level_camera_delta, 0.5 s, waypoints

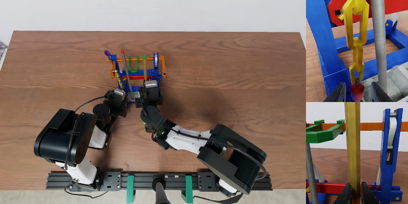R -20 621 303, -15 8 98, 99 2 15, 11. L -123 740 299, 34 33 88, 93 0 -37, 27. Camera 796, 1 94 34, 100 -1 0

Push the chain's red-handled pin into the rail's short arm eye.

R505505518501501501489 L500500499500500499500
